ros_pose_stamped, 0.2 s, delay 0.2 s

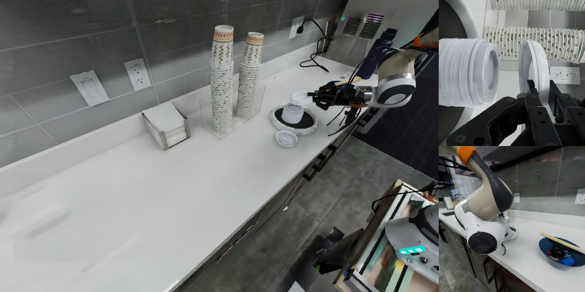R 557 -168 141, 79 59 -15, 12 9 99, 16. Camera 271 601 579, 52 -43 -74, -63 -77 0
pose: {position: {x: 0.5570, y: -0.1675, z: 0.1412}, orientation: {x: 0.343, y: 0.678, z: 0.581, w: 0.293}}
gripper: {position: 0.0156}

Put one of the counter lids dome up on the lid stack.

pose: {position: {x: 0.5706, y: -0.1583, z: 0.1166}, orientation: {x: 0.350, y: 0.688, z: 0.568, w: 0.285}}
gripper: {position: 0.0152}
